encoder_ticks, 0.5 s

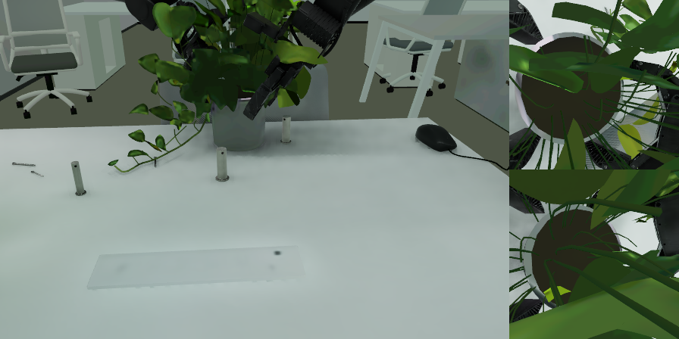R joints -26 -61 54 -124 -67 40 -19, 411 -125 74, 49 42 -76, 65 -76 0, 108. L joints -70 15 -90 -63 19 10 -63, 458 -65 74, -24 -49 -84, -90 44 0, 108. Camera 1388 -133 383, -90 7 -43, 8 100 0
1748,1350,2665,641,1285,2500,1828,108,1254,2224,1021,1333,2261,2162,1334,108

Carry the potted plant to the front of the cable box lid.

1738,1366,2660,646,1286,2497,1831,96,1260,2212,1024,1321,2265,2164,1334,95
